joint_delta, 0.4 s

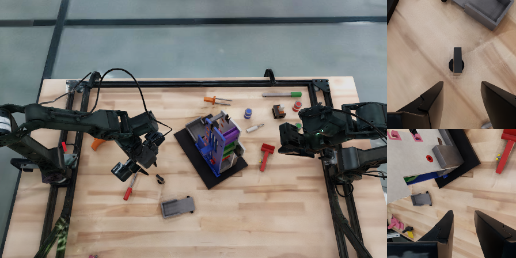R joints -3 49 52 -58 -1 89, 9 -236 219, 2 58 -82, -3 -82 -58, 19. L joints 16 87 43 -29 25 53, 12 162 68, -32 -38 -87, -77 64 0, 34. Camera -310 11 1041, 43 1 -90, 0 -100 -1

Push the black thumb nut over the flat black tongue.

R500500500500500500501 L483533493547494480501
